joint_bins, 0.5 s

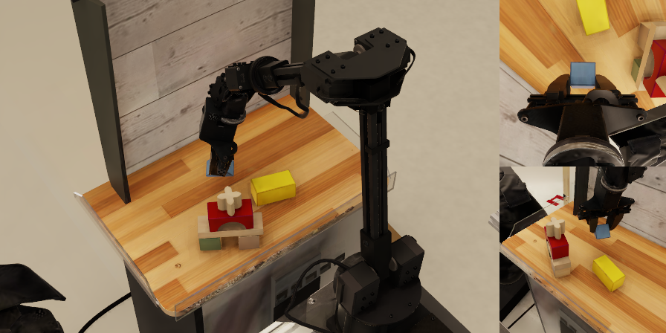R joints -4 11 29 15 44 -68, 310 5 70, 14 17 -98, -79 61 -1, 29. Camera -355 455 966, 53 -40 -75, -62 -79 -1

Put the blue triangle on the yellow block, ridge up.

93 114 150 132 139 40 94
